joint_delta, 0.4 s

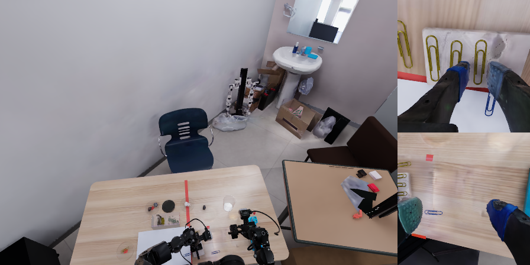R joints -30 45 25 113 65 6 -64, 229 -247 187, 45 29 -84, 13 -96 -26, 59. L joints -29 -6 72 68 -26 -17 66, 201 -36 26, 0 -14 -99, -98 -20 3, 16. Camera -83 -59 1281, 67 -4 -74, -9 -100 -3

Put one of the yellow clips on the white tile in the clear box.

R500500500500500500500501 L527501478493533483489487
